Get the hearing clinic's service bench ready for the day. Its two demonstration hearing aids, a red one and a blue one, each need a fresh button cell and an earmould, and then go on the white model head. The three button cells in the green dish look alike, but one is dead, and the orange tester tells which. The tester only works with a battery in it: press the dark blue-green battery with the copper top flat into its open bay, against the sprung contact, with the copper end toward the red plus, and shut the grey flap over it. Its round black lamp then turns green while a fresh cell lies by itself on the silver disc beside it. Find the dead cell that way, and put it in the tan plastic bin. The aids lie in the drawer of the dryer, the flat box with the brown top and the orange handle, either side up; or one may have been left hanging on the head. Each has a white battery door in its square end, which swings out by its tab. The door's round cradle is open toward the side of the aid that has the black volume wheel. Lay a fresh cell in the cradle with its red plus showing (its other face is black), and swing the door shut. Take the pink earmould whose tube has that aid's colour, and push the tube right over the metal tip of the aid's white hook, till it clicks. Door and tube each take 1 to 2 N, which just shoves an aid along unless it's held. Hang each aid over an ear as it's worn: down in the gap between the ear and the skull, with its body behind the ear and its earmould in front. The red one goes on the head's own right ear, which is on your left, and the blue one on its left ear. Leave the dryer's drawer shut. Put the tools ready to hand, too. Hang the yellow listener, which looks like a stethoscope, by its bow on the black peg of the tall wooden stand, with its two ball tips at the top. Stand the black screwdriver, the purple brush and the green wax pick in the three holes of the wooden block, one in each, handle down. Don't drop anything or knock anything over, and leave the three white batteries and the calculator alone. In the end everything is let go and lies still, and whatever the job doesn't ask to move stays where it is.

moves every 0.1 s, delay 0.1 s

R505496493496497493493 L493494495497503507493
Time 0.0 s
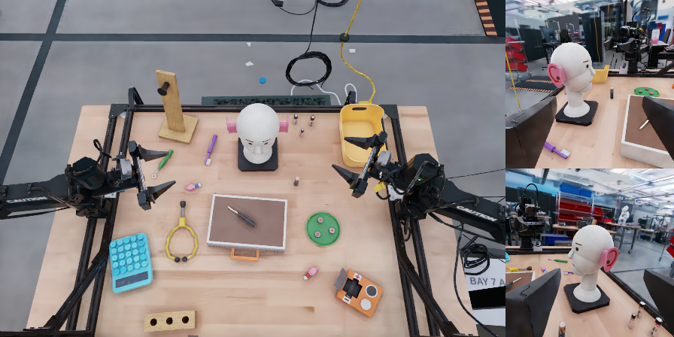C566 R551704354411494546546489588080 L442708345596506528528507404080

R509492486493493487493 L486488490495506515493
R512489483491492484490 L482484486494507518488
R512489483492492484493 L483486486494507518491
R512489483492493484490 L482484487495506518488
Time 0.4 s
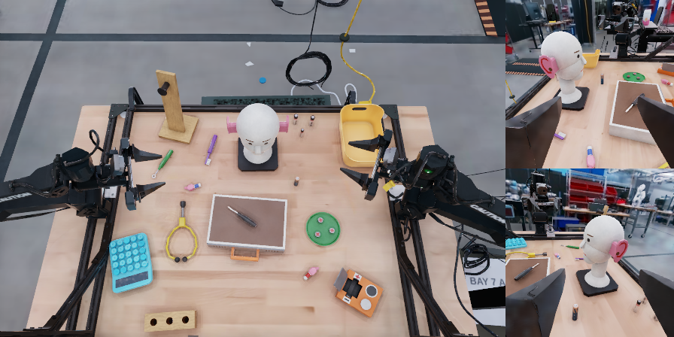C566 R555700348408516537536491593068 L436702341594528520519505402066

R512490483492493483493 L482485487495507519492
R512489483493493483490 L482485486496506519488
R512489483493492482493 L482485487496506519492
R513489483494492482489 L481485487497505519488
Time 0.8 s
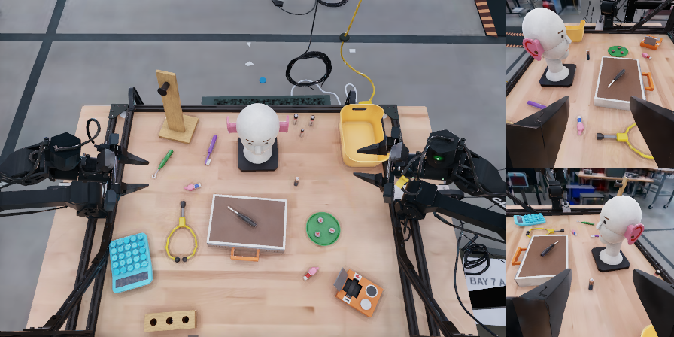C566 R560696341412541525524494597056 L429697336584553510510502401052

R513490483494493482493 L481485487496505520492
R513490483495494482490 L481484487498505520488
R513490484495494482493 L481484487498504519492
R508494490497497489500 L488491492499503511495
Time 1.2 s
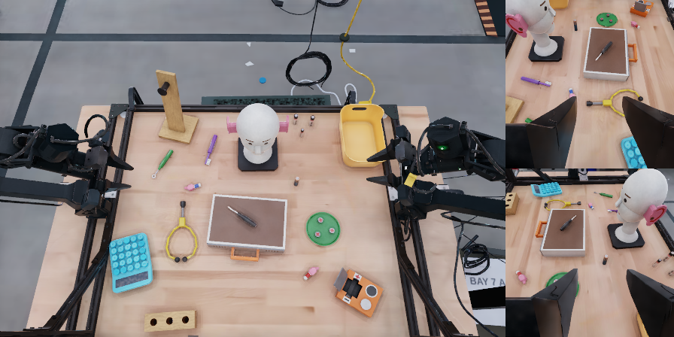C566 R566692334424563513514496599043 L421690330567574500501500400038

R506495491498497491493 L490491494500501510492
R507495491498497489494 L490491493500502511492
R508493491498497489500 L489490493500502511495
R505496494499498493500 L493494496500501507500
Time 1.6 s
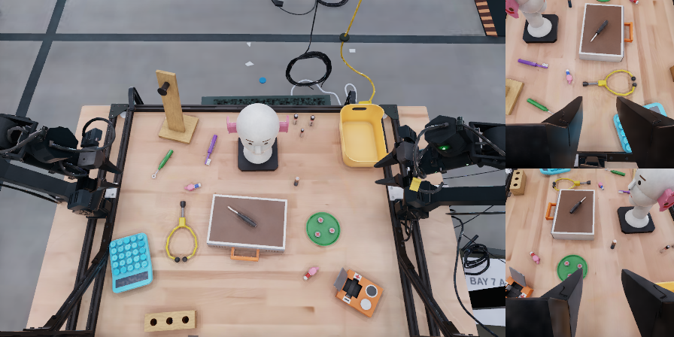C566 R569690330433574507508498600037 L417687328555583499499499400030

R504496495499498494493 L497497498500501503500
R504496495499498494493
R505496495500498494495
R504497495500499495500
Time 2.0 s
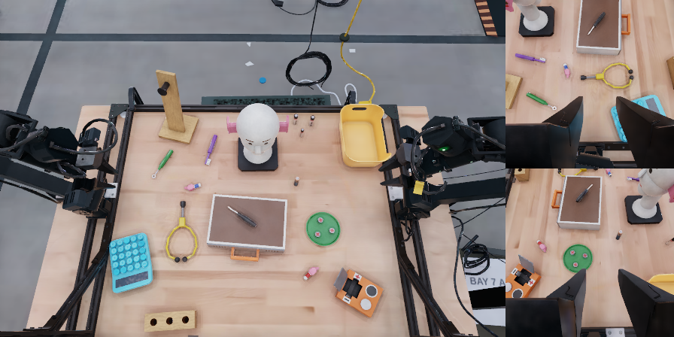C566 R571689328439579505505498600030 L416687327553585498499499400030

R503498496499499496500
R502498496499499496500
R502497497500499496500
R503497496500499496500
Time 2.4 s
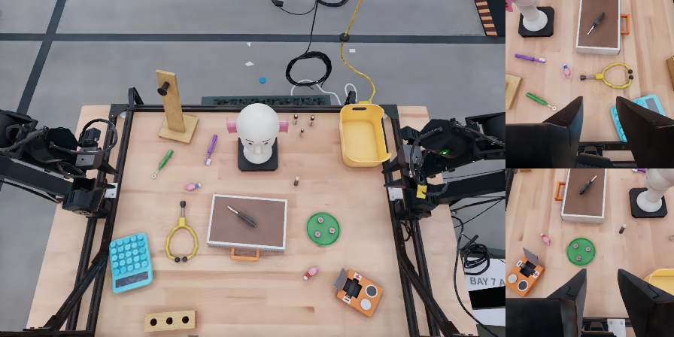C566 R572688327443582503504499600030 L416687327553585498498499400030

R502499498
hold
hold
hold
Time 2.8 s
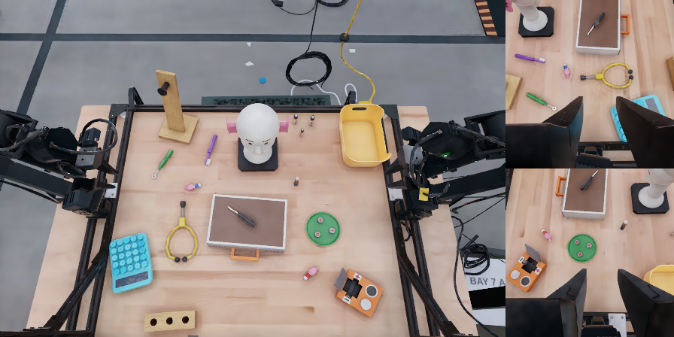C566 R573688326445584503504499600030 L416687327553585498498499400030

hold
L504510498505505504500
L508520496509510507500
L510526496511514508500
L510525497511514508500
L510525497511514509500
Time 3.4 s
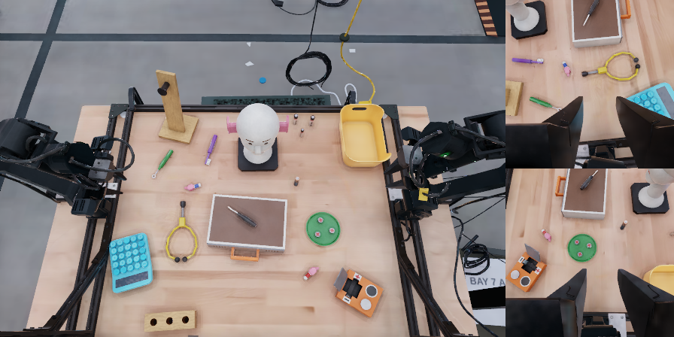C566 R572688326445584503504499600030 L420695325544590502481511402030

L510524496511514509500
L510523497511514508500
L510524497511514508500
L510524497510514509500
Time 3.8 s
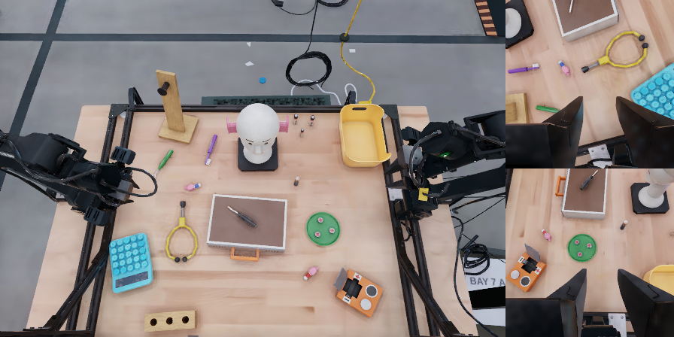C566 R572688326445584503504499600030 L424705324533594509461522411030

L511524496510514509500
L510523496509515509500
L510524497509515509500
L509523497509514509500
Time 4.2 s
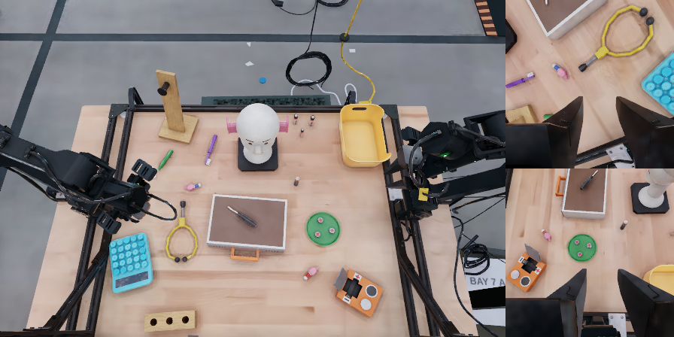C566 R572688326445584503504499600030 L429715322522596515441526424030

L509522497509514509500
L510522497508514509500
L510522497508515509500
L510523497508516510500
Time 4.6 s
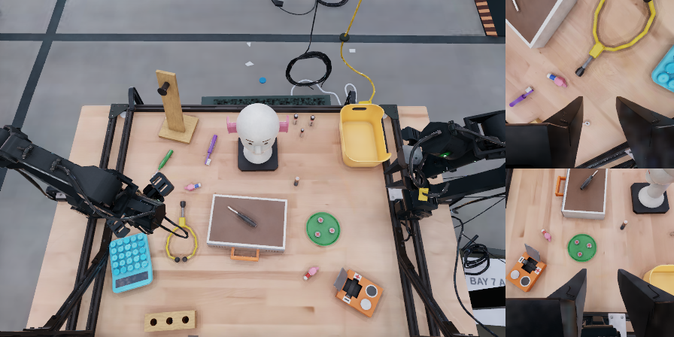C566 R572688326445584503504499600030 L432723321515596522426525438030

L509523497508515510500
L510522497508515510500
L510522497508515510500
L510522497507515510500
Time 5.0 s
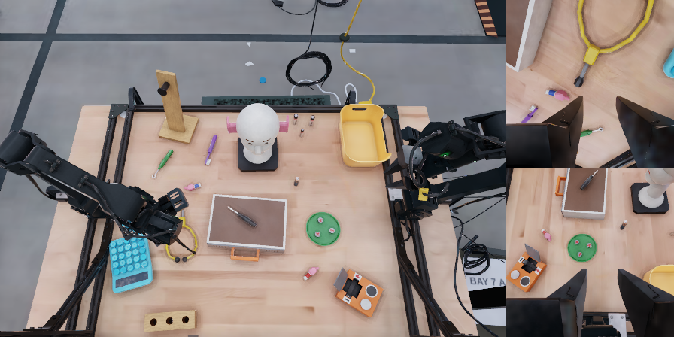C566 R572688326445584503504499600030 L436734319506595531410518461030

L510522497507515510500
L506513498504509506500
L505511498503508505500
L507512498504508506500
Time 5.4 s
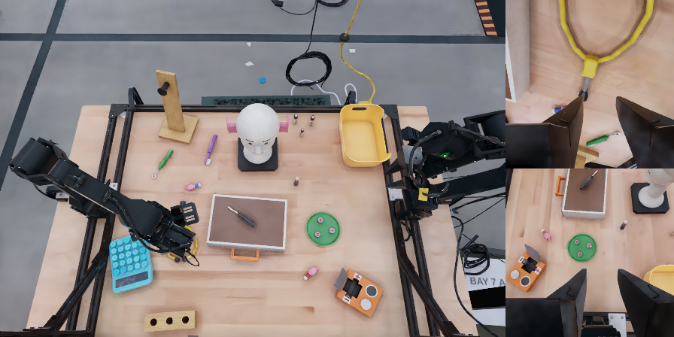C566 R572688326445584503504499600030 L439740318501593536404511475030

L506513499504509507500
L504507499502506503500
L503506499502505503500
L503506499502504503500
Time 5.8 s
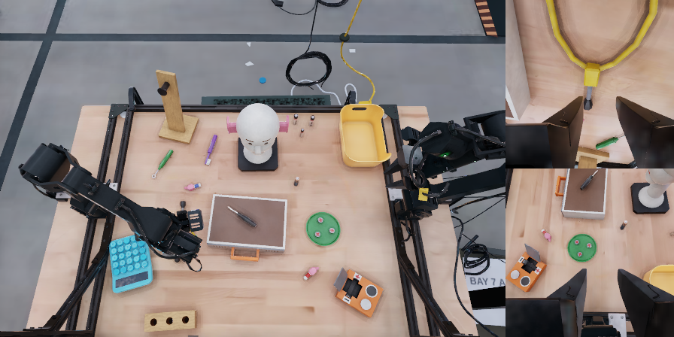C566 R572688326445584503504499600030 L440744318498592540401505485030

L504506499502504503500
L503505499502504503500
L503505499502504503500
L502504499501504502500
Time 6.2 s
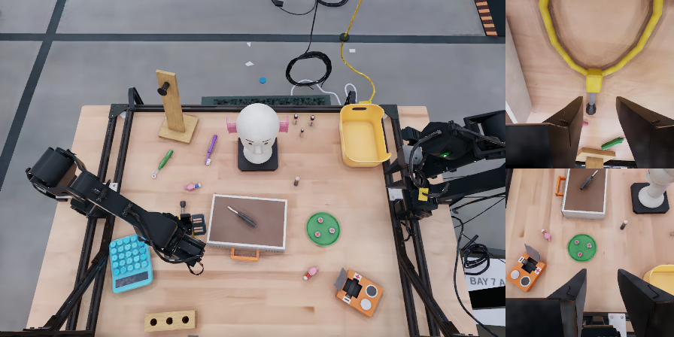C566 R572688326445584503504499600030 L441747318496590543400501491030

L502504499501503502500
L502504500501503502500
L502503500
hold
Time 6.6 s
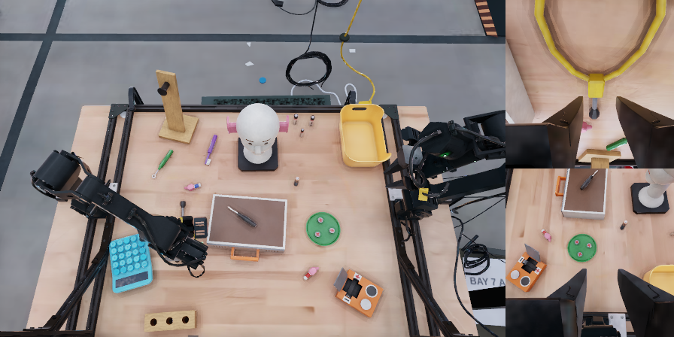C566 R572688326445584503504499600030 L442748317496590544400498495030

hold
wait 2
L500506503
L500511505
L500512506
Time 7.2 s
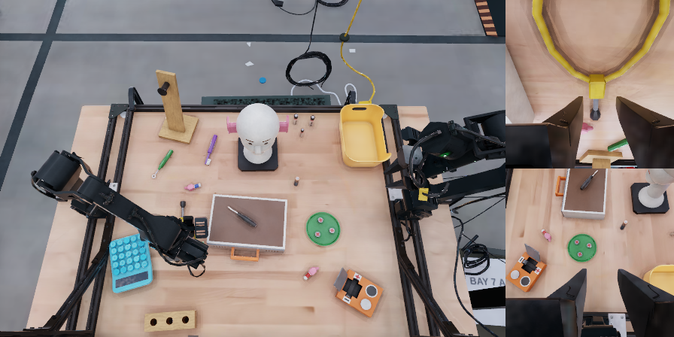C566 R572688326445584503504499600030 L442750318496590544400499494030

L501510504500499500500
L501508503
L500506503
L500505502
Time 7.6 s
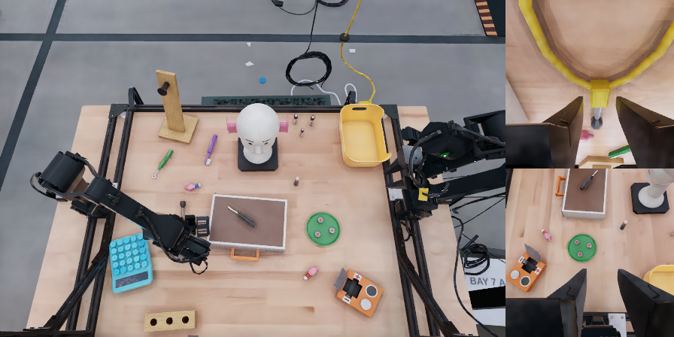C566 R572688326445584503504499600030 L442754320496590544400498494030

L500505502
L500504501
L500503501
L500504502
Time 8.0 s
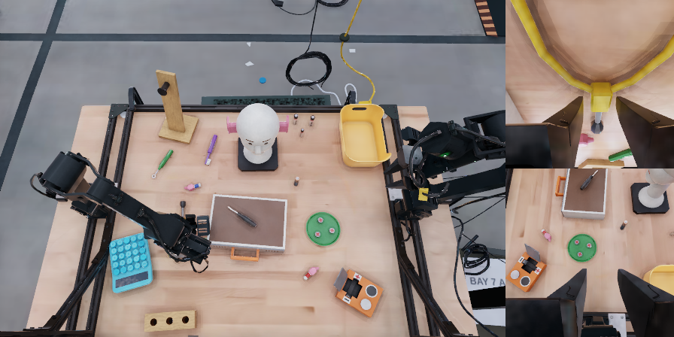C566 R572688326445584503504499600030 L442755321496590544400498493030

L499504502
L500502501500500500470
L500500500500500500470
L500500500500500500482
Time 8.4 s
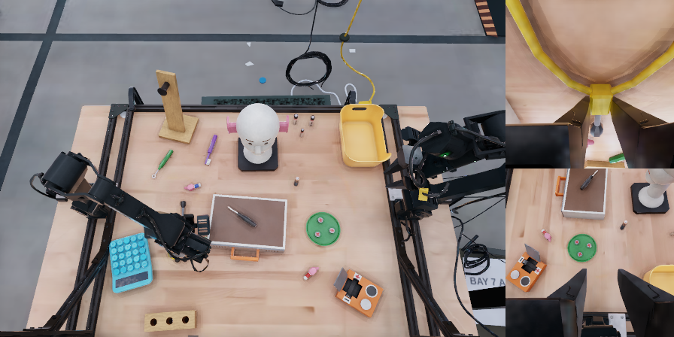C566 R572688326445584503504499600030 L442756321496590544400498493018

L500500500500500500483
L500500499500500500483
L500500500500500500483
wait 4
L499487502
L499474504
L498473516499497495490
L496480528498494490490
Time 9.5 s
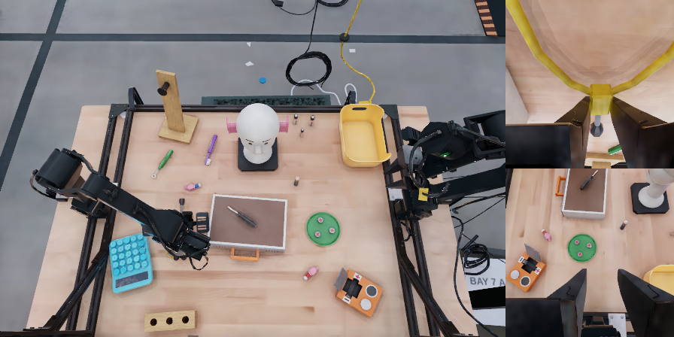C566 R572688326445584503504499600030 L442750323496590543400499493018

L496488525498494491490
L496489525499494491490
L495489529500494489490
L495490528500494490490
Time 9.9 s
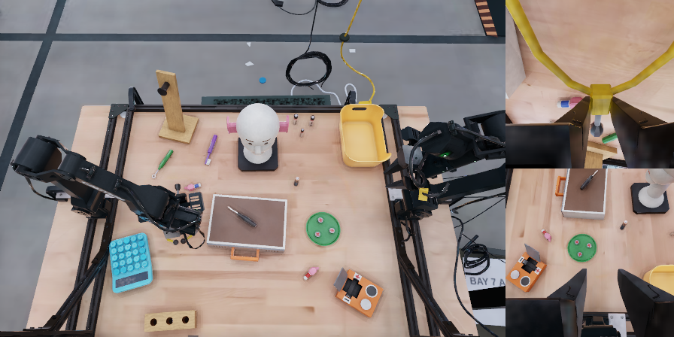C566 R572688326445584503504499600030 L440744335506591542402514483018

L496490528501494491490
L495489531502493490490
L495490530502494490490
L494490530503494490490
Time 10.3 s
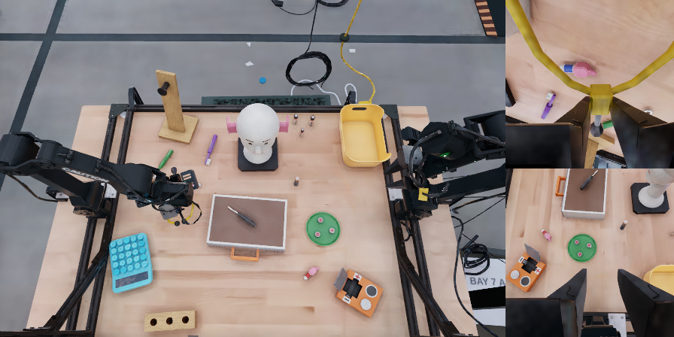C566 R572688326445584503504499600030 L438740346514589544407527475018

L494488533504492490490
L495489529504493491490
L498494515497477484490
L500498503490460476490
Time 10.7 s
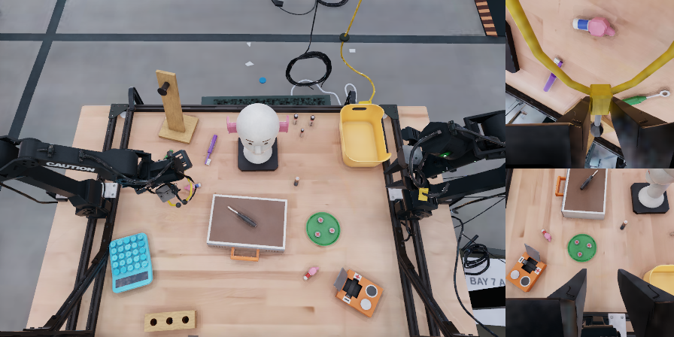C566 R572688326445584503504499600030 L437736357520585549416540463018

L500499499486450471490
L500500500486450471490
L501500500487450471490
L500500500487450471490
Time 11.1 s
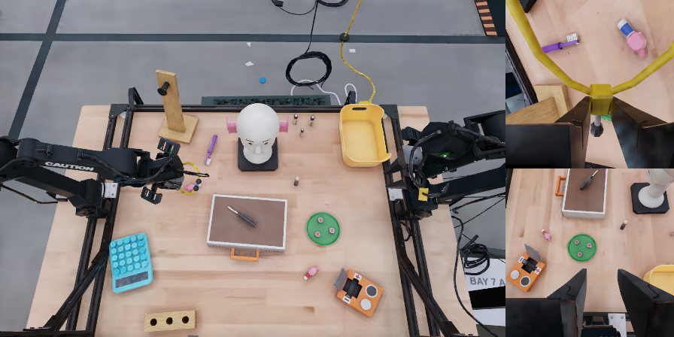C566 R572688326445584503504499600030 L437736357520586547483551416018

L500499500487450471490
L500499500486451472490
L501499500486451472490
L501500500486450471490
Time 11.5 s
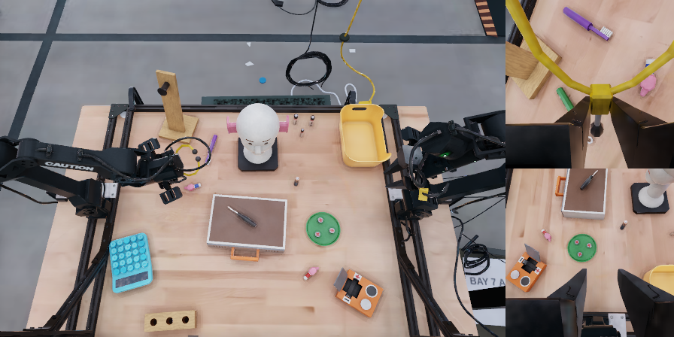C566 R572688326445584503504499600030 L436736357520586546558528423018

L498495514495467478490
L494490528503483486490
L494488532506493492490
L494488532507492491490
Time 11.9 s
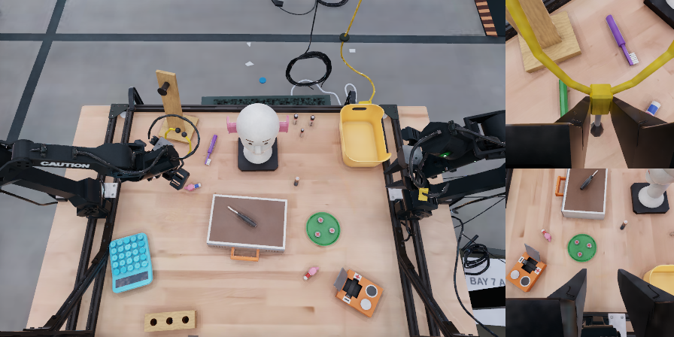C566 R572688326445584503504499600030 L435733366524582553584509447018

L494487534508491491490
L494489530507492493490
L494489530508491493490
L494490529508491493490
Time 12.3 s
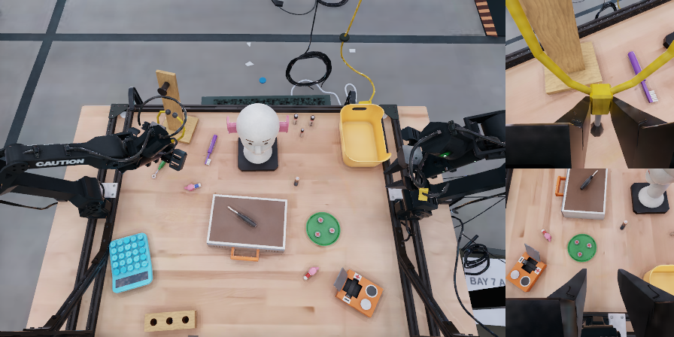C566 R572688326445584503504499600030 L432729378525573563591504458018

L494490527507492494490
L497494515504496497490
L497496511504496498490
L497496513504496498490
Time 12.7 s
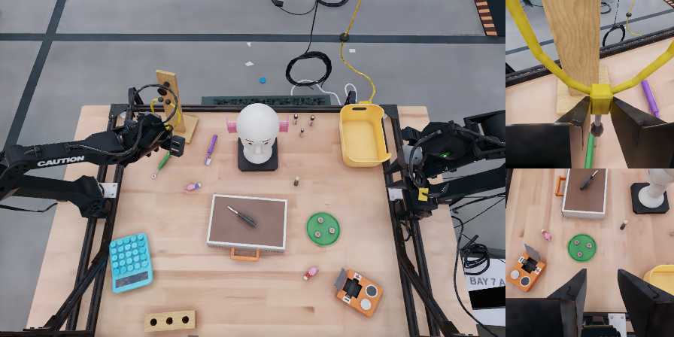C566 R572688326445584503504499600030 L431726385524567570594502466018

L497495514504496498490
L497496511503496498490
L498497508503497499490
L499497507502498499490
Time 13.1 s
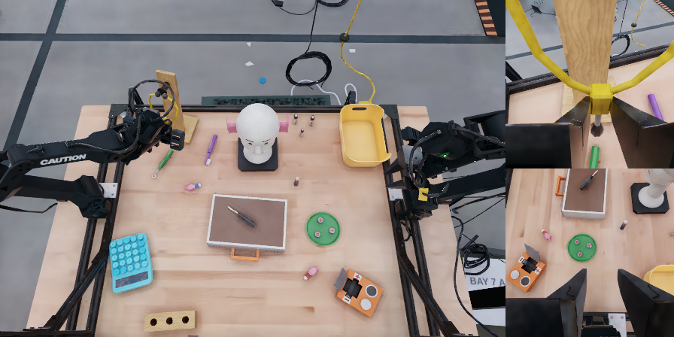C566 R572688326445584503504499600030 L430725390522563575596501471018

L499498506502498499490
L499498505
L499498504502499499490
L498498505502498499490
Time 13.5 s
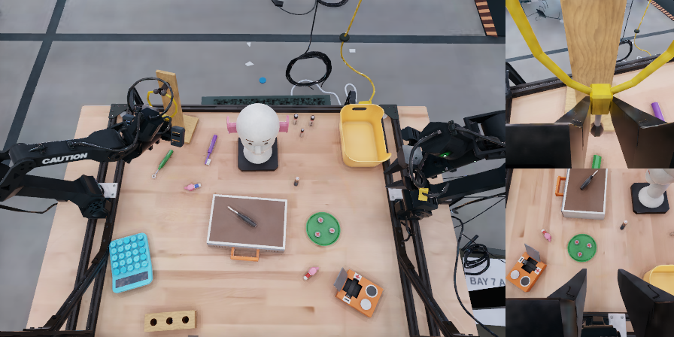C566 R572688326445584503504499600030 L429724392521561577596500473018

L499498504
L500499503
hold
hold
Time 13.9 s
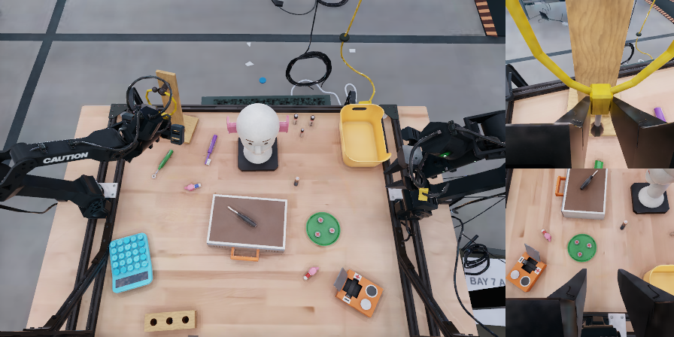C566 R572688326445584503504499600030 L429724393520560578597500475018

hold
hold
L502500510
L504501518
L505501518499499500490
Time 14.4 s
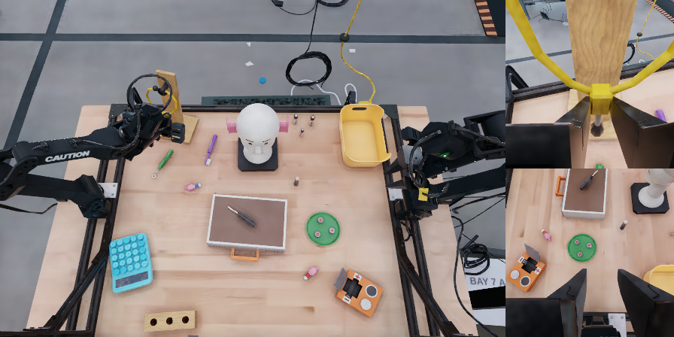C566 R572688326445584503504499600030 L430724397520560578597500475018

L504502514
L503503512
L502503510
L502502508
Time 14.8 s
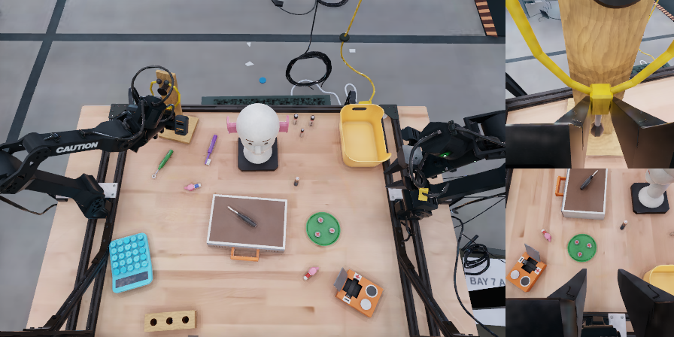C566 R572688326445584503504499600030 L431725402520560577597500476018

L501502504
L500503501
L500504500
L499505500
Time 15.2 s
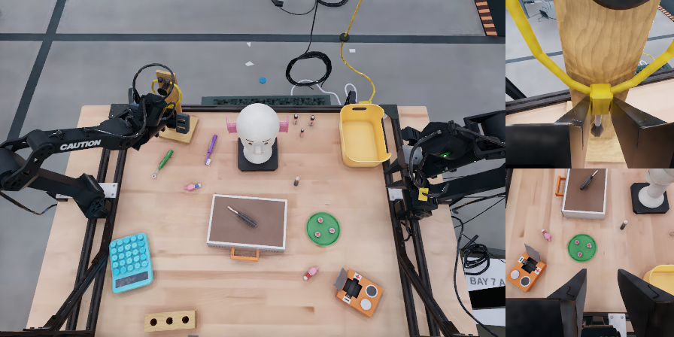C566 R572688326445584503504499600030 L432726403520560577597500476018

L499505499
L500506499
L500504500
L500502500500499500517
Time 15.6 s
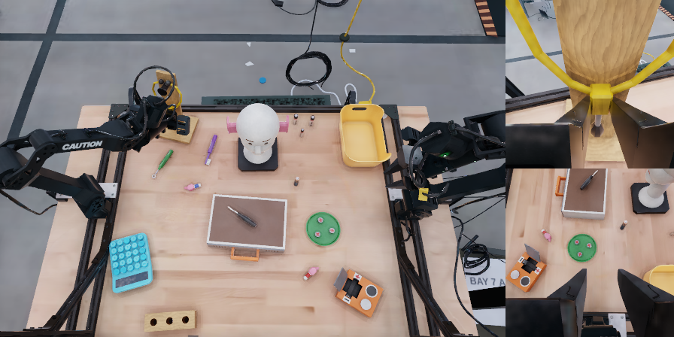C566 R572688326445584503504499600030 L432728402520560577597500475018

L500500500500499500517
L500500500500500500514
hold
hold
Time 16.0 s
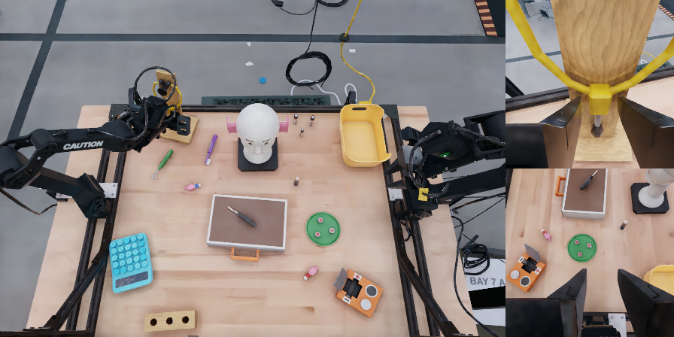C566 R572688326445584503504499600030 L432728402519560577597500476033

hold
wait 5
L497492488
L494484477
L492491470497502501500
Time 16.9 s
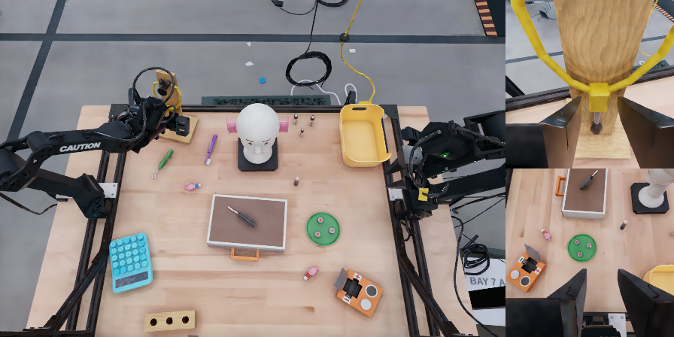C566 R572688326445584503504499600030 L431726400520560577597500475033

L491501469495504502500
L490515471493505503500
L491523473492506503500
L491527474491507503500
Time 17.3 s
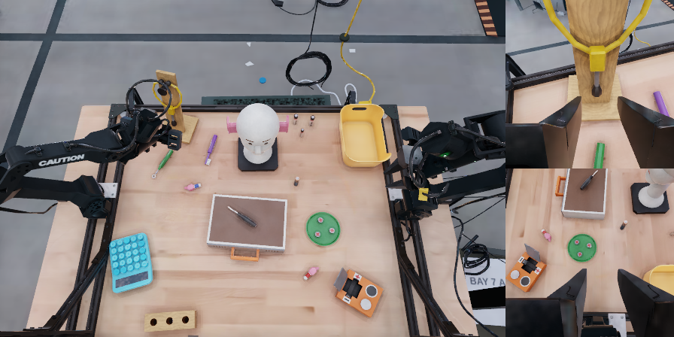C566 R572688326445584503504499600030 L427729387522567571595501470033

L495517484495505502500
L495517484495504502500
L493521480493505502500
L492525477492506503500
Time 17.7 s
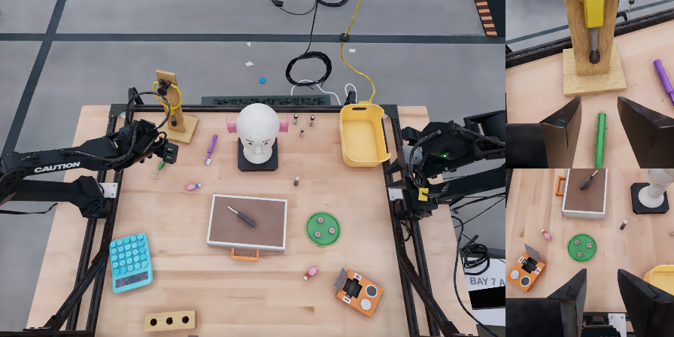C566 R572688326445584503504499600030 L424737379524574563593501463033

L495516485495504502500
L496511488496503502500
L496512488496502502500
L496512488496502501500
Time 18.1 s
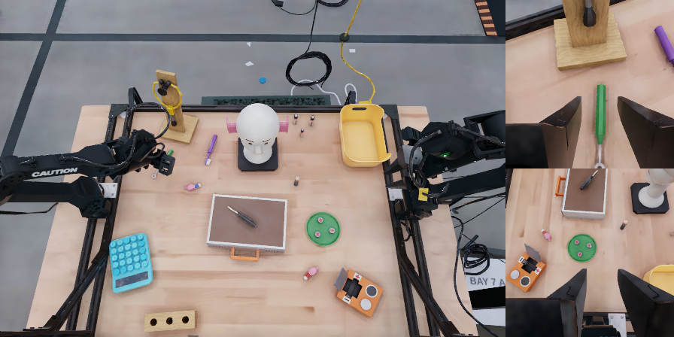C566 R572688326445584503504499600030 L422743373525579556591501458033

L497510491497502501500
L497508493497502501500
L498506494498502501500
L499505495
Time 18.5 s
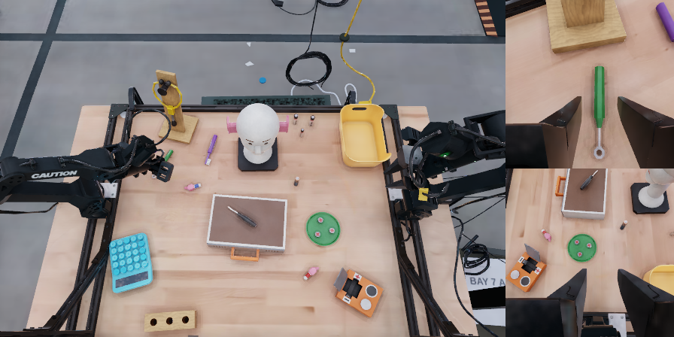C566 R572688326445584503504499600030 L421746370526581552590500456033

L499504496498501500500
L498503496
L499503496498501500500
L499504496
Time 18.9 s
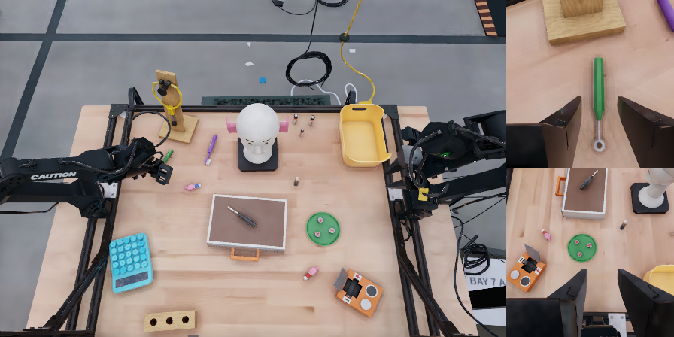C566 R572688326445584503504499600030 L420748368526583550589500454033

L499503498
L499502498
hold
hold
